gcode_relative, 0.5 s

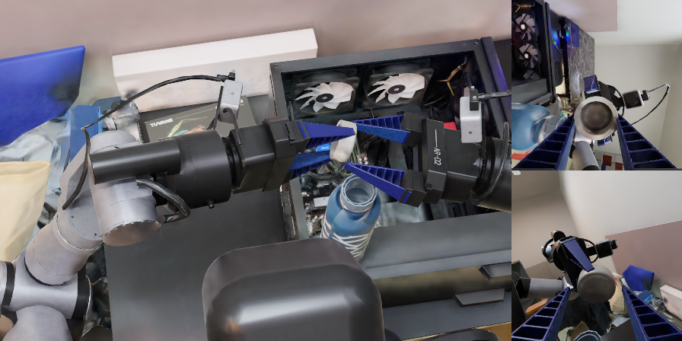R 318 -159 499, 34 93 16, 91 -28 -31, 71. L 322 -142 502, 18 -97 -18, 2 -18 98, 52. Camera -70 30 1332, 41 -7 -91, -16 -99 0

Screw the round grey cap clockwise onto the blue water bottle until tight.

T1 G91 G1 X1.7 Y6.2 Z0.4 A0.1 B-0.3 C0.0 S30.4
T2 G91 G1 X0.0 Y0.0 Z0.0 A0.0 B0.0 C0.0 S10.9
